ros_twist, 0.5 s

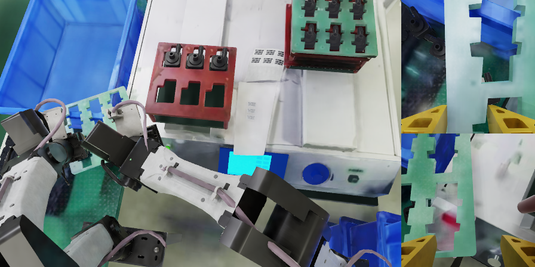R 251 226 230, 53 31 -79, 45 -89 -5, 54. L 218 403 205, 39 29 -87, 46 -88 -8, 32. Camera 54 6 880, 32 9 -94, 13 -99 -6

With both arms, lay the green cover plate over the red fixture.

right_twist: {linear: {x: 0.010, y: 0.007, z: -0.040}, angular: {x: 0.01, y: 0.01, z: 0.02}}
right_gripper: {position: 0.042}
left_twist: {linear: {x: 0.000, y: 0.000, z: 0.000}, angular: {x: 0.00, y: 0.00, z: 0.00}}
left_gripper: {position: 0.000}
